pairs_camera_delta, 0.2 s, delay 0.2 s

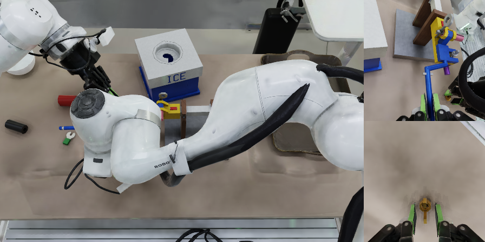R -180 139 881, -1 51 86, -76 55 -33, 32. L -190 -63 851, 59 69 42, 6 48 -87, 10. Camera 858, 2 -51 -86

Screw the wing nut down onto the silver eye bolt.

R: position x=+0 y=+5 z=+7 rotation rx=+0.0 ry=-0.1 rz=+0.3 grip=+1 | L: position x=+0 y=+0 z=+0 rotation rx=+0.1 ry=+0.1 rz=+0.0 grip=-10
